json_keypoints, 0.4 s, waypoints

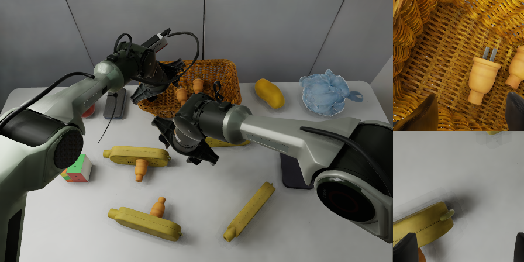R 344 38 106, 26 17 -95, -48 -83 -28, 56. L 537 87 108, 43 -16 -89, 46 -80 37, 49. Camera 9 3 687, 55 0 -83, 0 -100 0
{"right": {"points": [312.3, 17.7, 219.8, 362.1, 69.0, 116.2, 325.4, 6.2, 95.2]}, "left": {"points": [484.8, 106.2, 214.2, 552.7, 59.1, 120.6, 520.7, 114.8, 94.9]}}

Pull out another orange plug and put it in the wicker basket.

{"right": {"points": [291.4, 58.1, 216.6, 346.1, 112.7, 117.1, 320.9, 44.2, 94.9]}, "left": {"points": [442.8, 165.4, 249.5, 505.1, 117.3, 151.3, 452.2, 163.6, 124.0]}}
